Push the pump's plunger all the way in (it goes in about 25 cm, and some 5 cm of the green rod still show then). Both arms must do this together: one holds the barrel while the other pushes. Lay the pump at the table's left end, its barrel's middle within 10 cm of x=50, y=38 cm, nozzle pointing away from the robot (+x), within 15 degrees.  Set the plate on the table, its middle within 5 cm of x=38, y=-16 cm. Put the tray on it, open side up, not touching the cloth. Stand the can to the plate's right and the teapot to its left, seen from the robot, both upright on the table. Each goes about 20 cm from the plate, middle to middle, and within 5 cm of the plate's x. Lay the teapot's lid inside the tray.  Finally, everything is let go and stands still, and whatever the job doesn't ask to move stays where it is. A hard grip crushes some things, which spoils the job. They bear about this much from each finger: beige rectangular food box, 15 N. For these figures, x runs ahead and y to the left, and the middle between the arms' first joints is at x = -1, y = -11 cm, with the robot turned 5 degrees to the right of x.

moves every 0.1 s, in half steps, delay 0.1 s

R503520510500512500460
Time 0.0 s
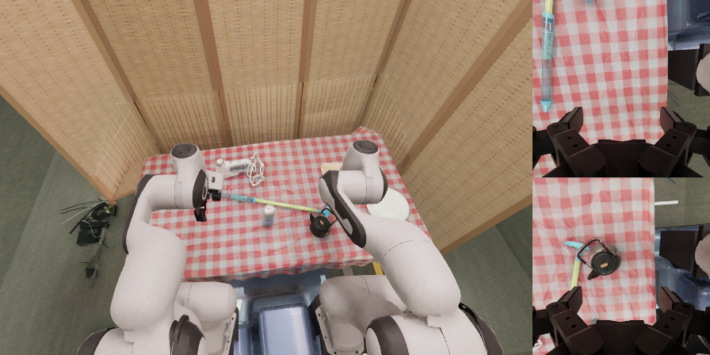C556 R566730369499600496503496400085e569642254 L441728366498600497500497400085e444642250

R507538521500524498460
R513576540502548498460
R517610553500564498460
R520640563500578498470
R523654570498586498479
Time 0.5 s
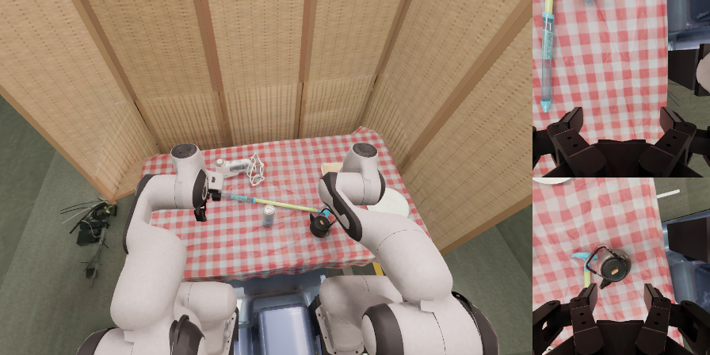C556 R569741375500600500475500403043e567639263 L441728366498600497500497400085e444642250

R521656573498588500489
R521652573498588500500
R514630564498574502500
R509606554498560502500
R503566541498538502500
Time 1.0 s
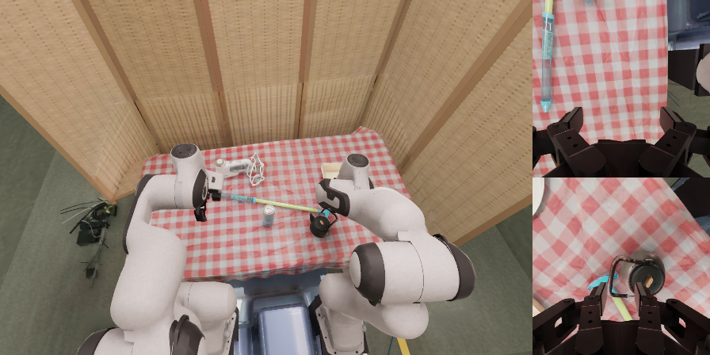C556 R573765386501600500432501427032e566635287 L441728366498600497500497400085e444642250

R500536528500522502500
R497516520500512500500
R498506514502508500500
R497504510
R497506508
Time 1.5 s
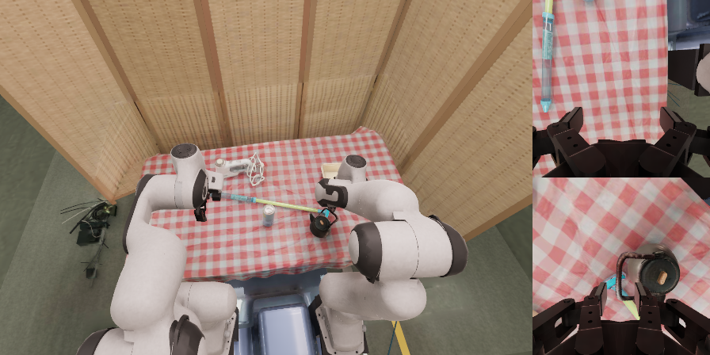C556 R573769389500600500426500433032e567635296 L441728366498600497500497400085e444642250

R498506504
R499506504
R500506502
hold
hold
